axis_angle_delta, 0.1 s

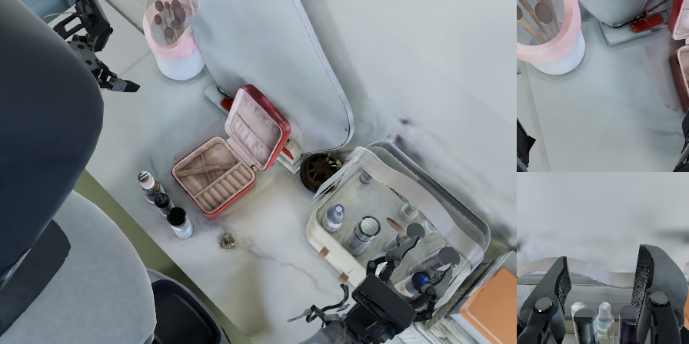R 405 -300 380, 96 0 27, 0 -100 0, 49. L 353 341 225, 78 -23 -58, -27 -96 1, 121. Camera 149 -224 1021, 26 25 -93, 70 -71 0

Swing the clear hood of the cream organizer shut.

right position: 0.9 0.0 -0.9; rotation: -0.19 0.98 -0.10 1.3; gripper: 4.9
